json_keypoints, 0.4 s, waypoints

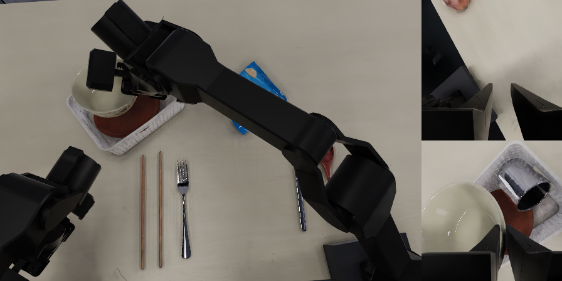R 414 79 163, 34 33 -88, -15 -91 -40, 3. L 156 276 145, -10 43 -90, 75 -57 -35, 19. Camera 122 -5 769, 26 -4 -96, -17 -99 0
{"right": {"points": [372.6, 39.8, 268.2, 415.7, 89.6, 167.2, 412.2, 68.4, 157.9]}, "left": {"points": [167.8, 225.0, 253.4, 170.1, 265.2, 138.7, 141.3, 287.1, 152.3]}}

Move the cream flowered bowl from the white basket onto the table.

{"right": {"points": [364.0, 32.7, 285.9, 410.7, 79.7, 185.4, 407.4, 61.6, 177.4]}, "left": {"points": [167.9, 225.0, 253.3, 170.3, 265.2, 138.5, 141.0, 287.3, 152.4]}}
